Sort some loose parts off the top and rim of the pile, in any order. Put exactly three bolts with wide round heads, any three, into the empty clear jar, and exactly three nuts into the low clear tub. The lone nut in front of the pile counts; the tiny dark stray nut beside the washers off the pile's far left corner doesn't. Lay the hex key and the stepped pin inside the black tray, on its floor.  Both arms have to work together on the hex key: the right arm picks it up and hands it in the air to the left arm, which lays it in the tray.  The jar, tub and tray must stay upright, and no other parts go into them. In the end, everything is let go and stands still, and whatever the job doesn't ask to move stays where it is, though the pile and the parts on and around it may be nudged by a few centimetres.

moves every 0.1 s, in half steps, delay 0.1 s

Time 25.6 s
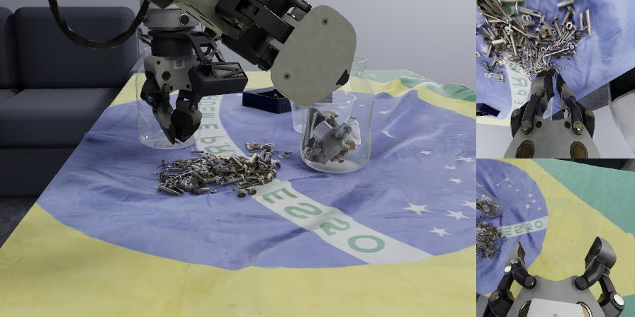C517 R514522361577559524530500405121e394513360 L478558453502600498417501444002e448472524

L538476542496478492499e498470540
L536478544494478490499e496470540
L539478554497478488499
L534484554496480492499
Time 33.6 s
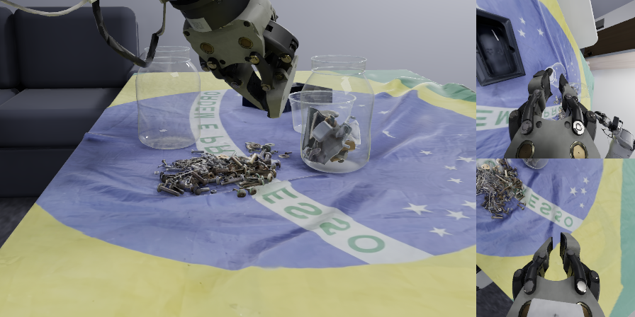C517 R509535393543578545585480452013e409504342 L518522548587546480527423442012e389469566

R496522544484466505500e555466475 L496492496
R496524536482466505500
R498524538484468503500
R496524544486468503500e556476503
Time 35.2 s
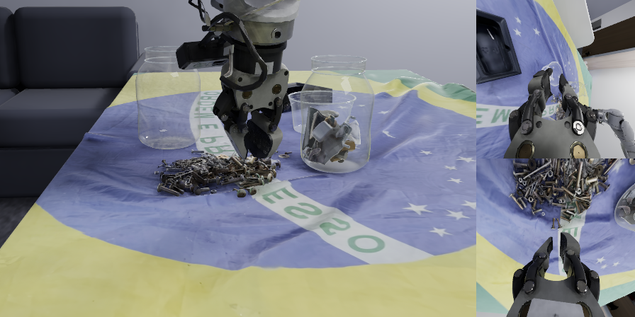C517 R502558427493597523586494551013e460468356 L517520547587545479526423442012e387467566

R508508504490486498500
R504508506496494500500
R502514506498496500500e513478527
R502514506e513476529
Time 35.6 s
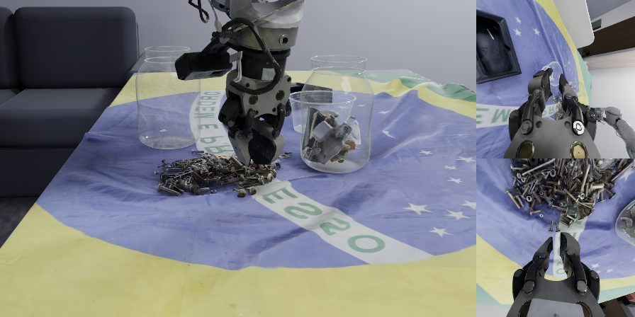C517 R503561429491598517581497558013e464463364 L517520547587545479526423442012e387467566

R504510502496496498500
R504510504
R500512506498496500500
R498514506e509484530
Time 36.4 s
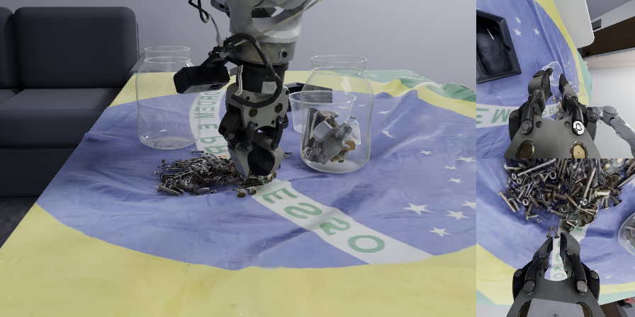C517 R503565430491598515579498561013e467458371 L517520547587545479526423442012e387467566

hold
R496510506500506500500
R490520510500512502500
R490522506500506502500
R496518502e503496520
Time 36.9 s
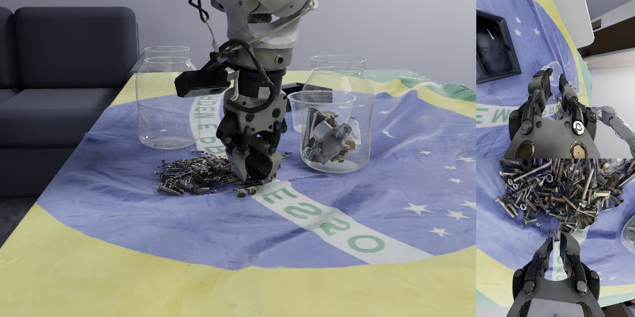C517 R502567431491598515582498557013e467459372 L517520547587545479526423442012e387467566

R500514502e505490520
R502510496
R500508498
R500506500
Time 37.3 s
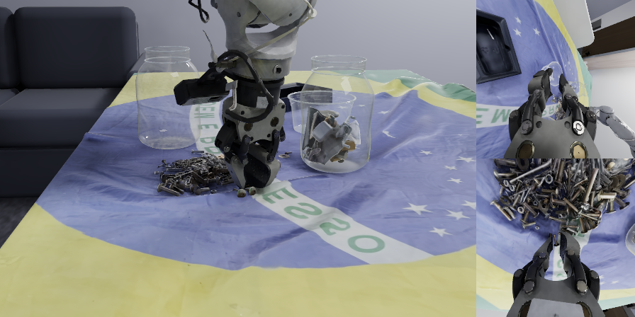C517 R502570431491598516582498557013e467458375 L517520547587545479526423442012e387467566

R500506500e503490516
R500506500e503488518
R500504498
hold
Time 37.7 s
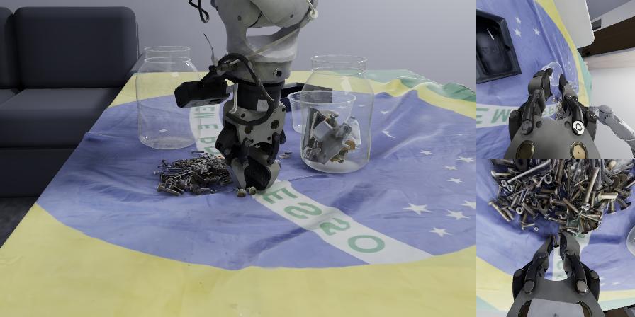C517 R502571432491598516582498557013e467457377 L517520547587545479526423442012e387467566

R498502498498500500487
R498502498498500500487
R498502500500500500493
R498502500500500500493
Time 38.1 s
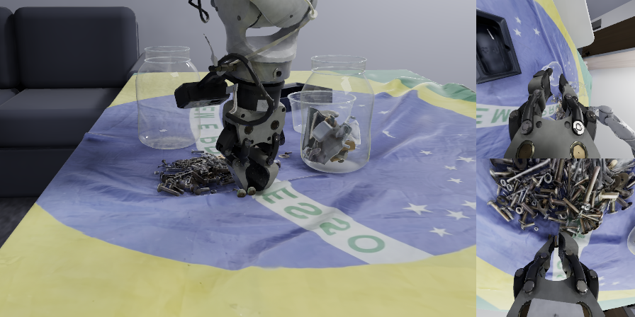C517 R502571432491598515582498557007e467457377 L517520547587545479526423442012e387467566

R500502500500500500493
R498490500
R498478500
R502458500
R506444500
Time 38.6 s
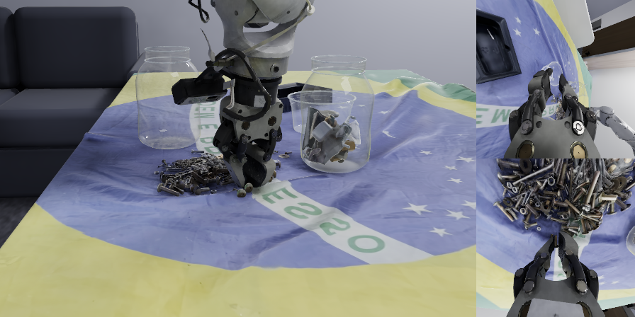C517 R501568431491598515582499557007e468455376 L517520547587545479526423442012e387467566

R506460500
R504484500e502480502
Re502490506
R502496500
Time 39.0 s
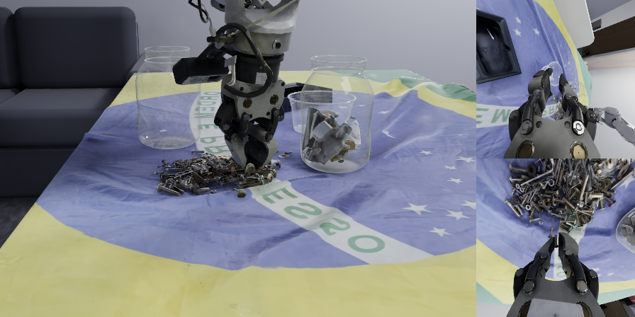C517 R502563431491598515582498557007e468450375 L517520547587545479526423442012e387467566

R502496502
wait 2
R495482512
R489466524
R480448547500504498494
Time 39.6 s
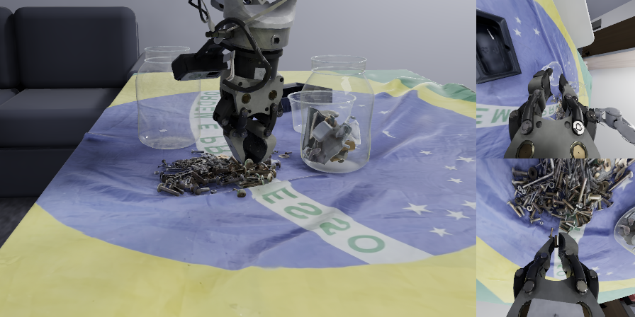C517 R501560433491598515582499557007e468448376 L517520547587545479526423442012e387467566

R471438563500508496494
R462432574500508496494
R462434574500508496494
R462436578500506496494
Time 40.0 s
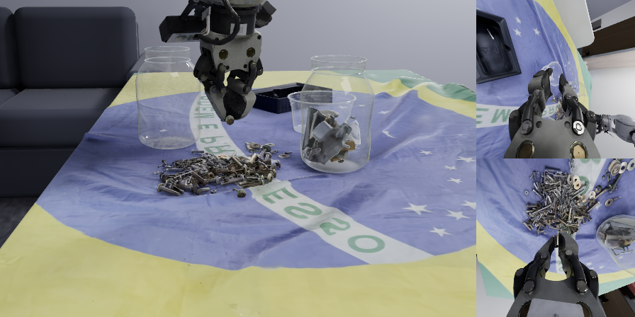C517 R494548445494599516586497551007e468440379 L517520547587545479526423442012e387467566

R462438578500506496494
R462440580500508496494
R460442580500508496494
R465452572500506498494
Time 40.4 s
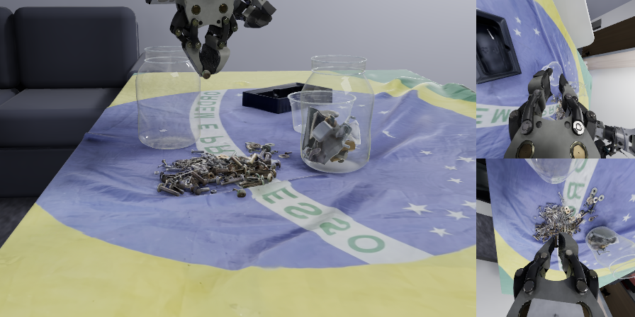C517 R487536461497599516590496544007e467433387 L517520547587545479526423442012e387467566

R469460563500504498494e494498532
R475466555500506496494e495504526
R469472561502506498494
R467478563500506498494
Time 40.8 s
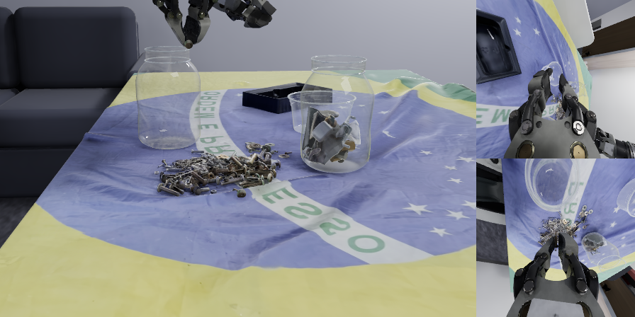C517 R480528473499599516591494540007e466431394 L517520547587545479526423442012e387467566

R471480561500506498494
R473492557500506498494
R478504549e494532534
R478510541500504500494e497540526
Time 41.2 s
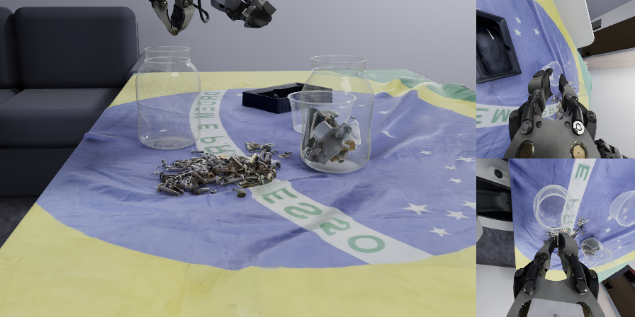C517 R475525485502599516593493536007e463432403 L517520547587545479526423442012e387467566

R478510535
R487506523
R495512514
R498518508500502498494
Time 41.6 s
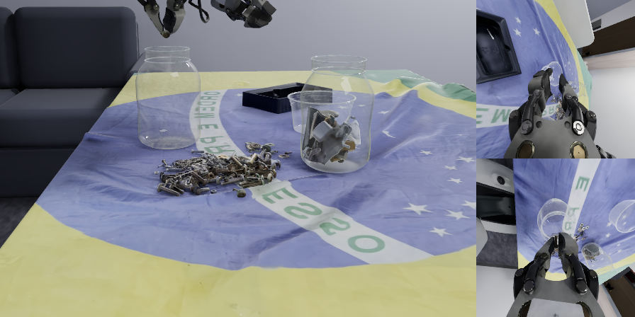C517 R471526491501599516593493535007e463437407 L517520547587545479526423442012e387467566

R498520506e502532500
R498516504e502534498
R496514506
R500514504
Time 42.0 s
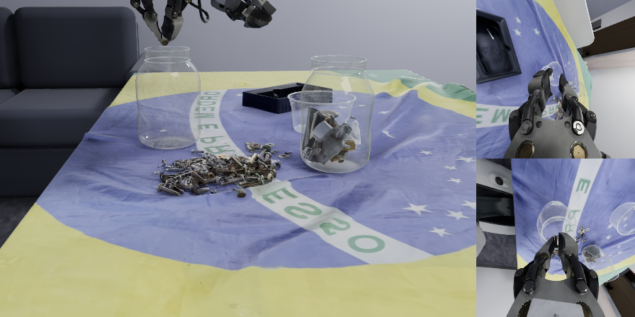C517 R470529492502599516593492535007e462441408 L517520547587545479526423442012e387467566

R500514506
R500512504
R502506500500502500514e502520496
R502502500500502500506e502518494
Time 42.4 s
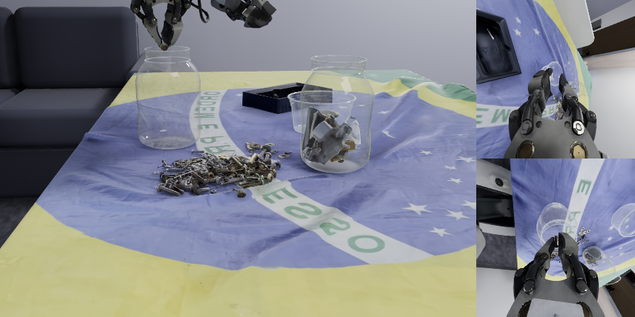C517 R470532493502599516594492534008e462443409 L517520547587545479526423442012e387467566

hold
hold
R504502498
hold
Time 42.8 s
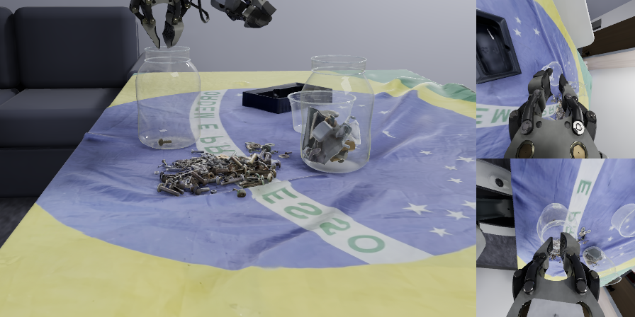C517 R470532493502599516594492534013e462445408 L517520547587545479526423442012e387467566

hold
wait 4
R504482490
R509464478
R520464459498502500500
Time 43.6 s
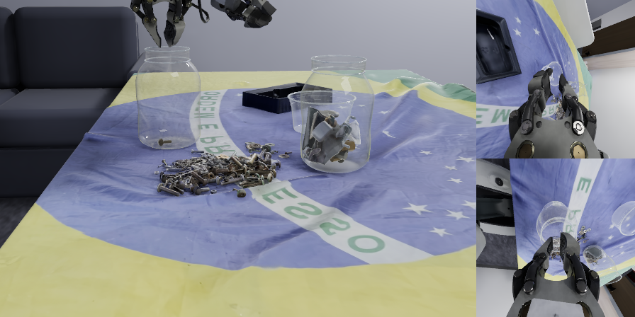C517 R470531492502599516594493533013e463445408 L517520547587545479526423442012e387467566

R529474443
R529482441496502500500e517496445
R529496439e515504447
R525510439498502502500
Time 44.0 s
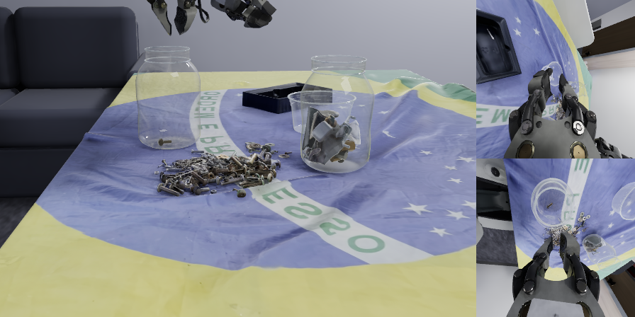C517 R476525482503599513594493532013e466441399 L517520547587545479526423442012e387467566

R527516435
R527522437496502502500
R527528439
R527530441496502500500
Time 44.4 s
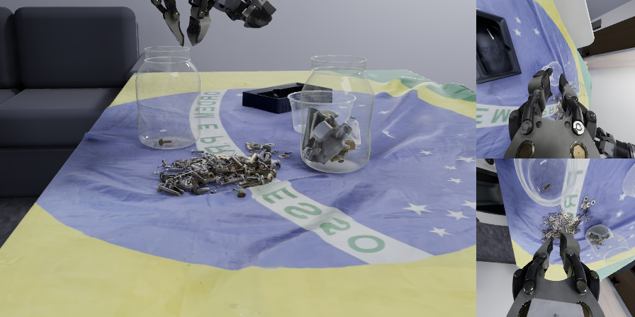C517 R481528469502599511595494531013e468442389 L517520547587545479526423442012e387467566

R523536441494502502500
R523538443
R523540443496502502500e500528462
R523542443e500532464
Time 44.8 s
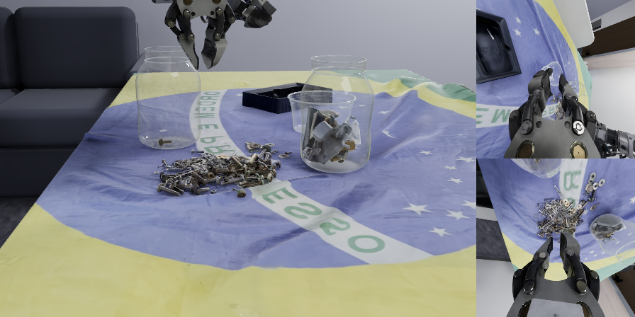C517 R487535458503600508595495530013e469444381 L517520547587545479526423442012e387467566

R518544449498504502500
R523544447496504502500
R521546447496502502500
R522548449496504502500
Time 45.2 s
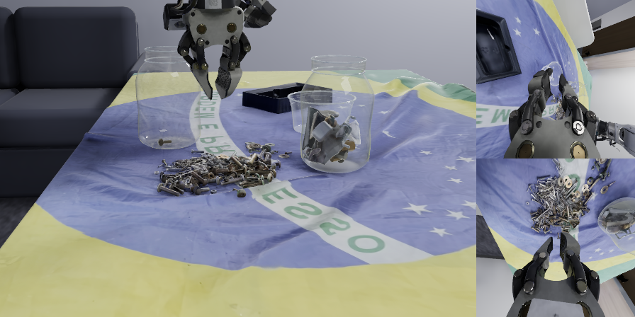C517 R492544446502600506596496529013e468449375 L517520547587545479526423442012e387467566

R520548449496504502500
R518548453496502502500
R514546461e495532488
R511538471498502502500e494530490
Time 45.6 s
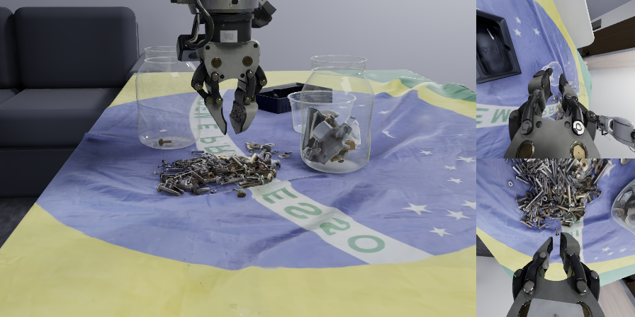C517 R498554435502600502596497527013e467454371 L517520547587545479526423442012e387467566

R507530478
R505518488498502500500
R502516490
R502518494
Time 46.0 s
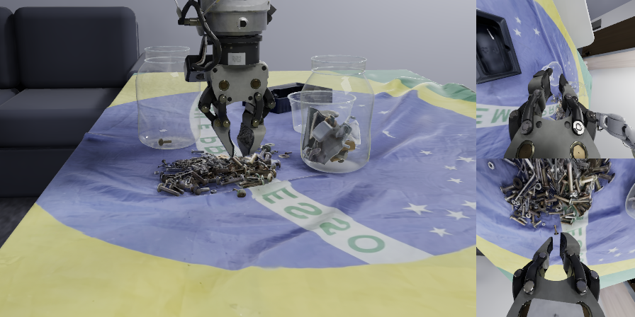C517 R499560431502600501597498525013e467458370 L517520547587545479526423442012e387467566

R500518494
R498516496
R500514496
R500514496
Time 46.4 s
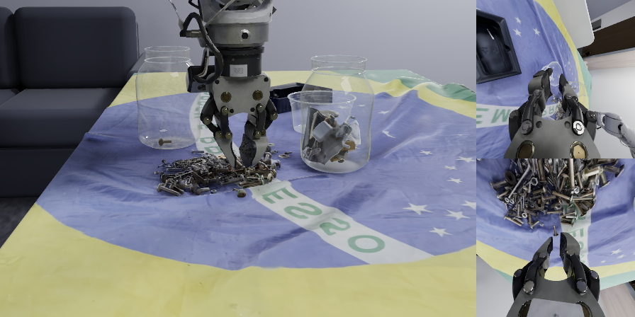C517 R500563429502600500597498525013e466459370 L517520547587545479526423442012e387467566

R500514498
R498510500
R498504502
hold
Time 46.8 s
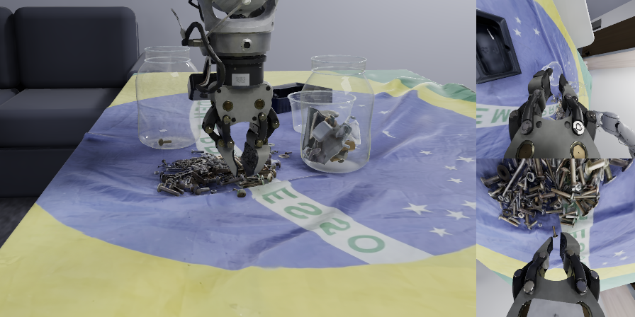C517 R501565428502600500597498525013e466460371 L517520547587545479526423442012e387467566

hold
hold
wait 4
R494510506
R489520512
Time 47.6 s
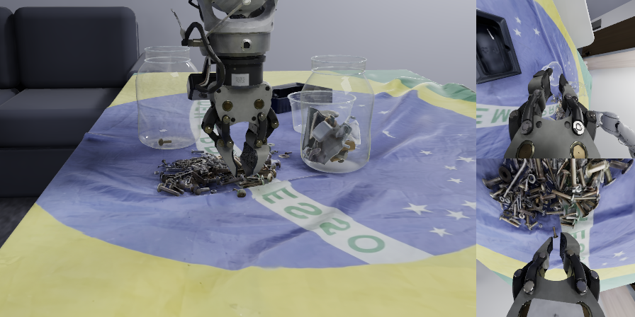C517 R500565429502600501597498525013e466461371 L517520547587545479526423442012e387467566

R490522510
R496518504
R500512500
R500510500
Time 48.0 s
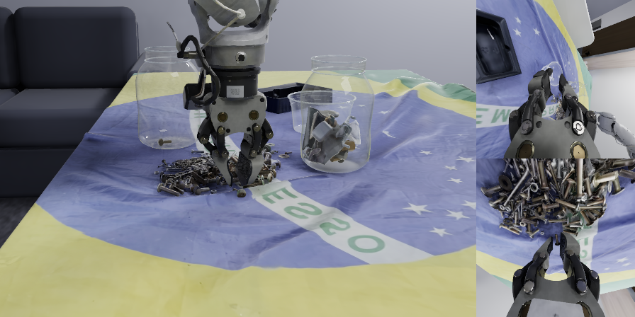C517 R499569430502600501597498526013e466463373 L517520547587545479526423442012e387467566

R502508500
R502506500
R500506500
R498504500
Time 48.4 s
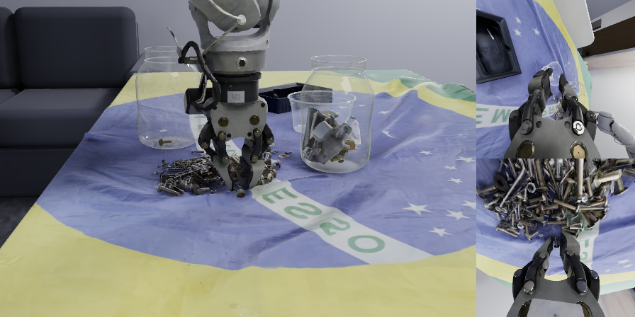C517 R499571430502600501597498525013e465464373 L517520547587545479526423442012e387467566

hold
hold
R500500500500500502487
R500500500500500502487
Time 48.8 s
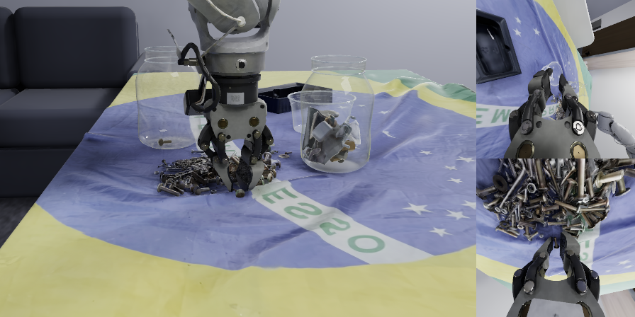C517 R499571430502600501597498525013e465464373 L517520547587545479526423442012e387467566

R500500500500500500495
R500500502500500500495
R500500502500500500495
R500488500
R500476500
